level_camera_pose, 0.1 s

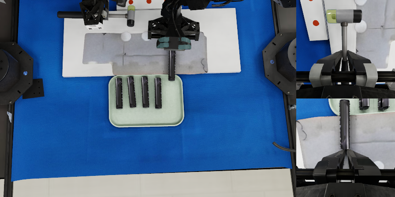R 74 890 333, 0 94 -35, -100 2 4, 2. L -134 851 426, 25 97 -1, -4 0 -100, 9. Camera 925, 0 98 19, 100 0 0
R519722333500594465400502504002 L467713357525597499496500400009

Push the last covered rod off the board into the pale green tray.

R519721327499594465400501506002 L467713357525597499496500400000
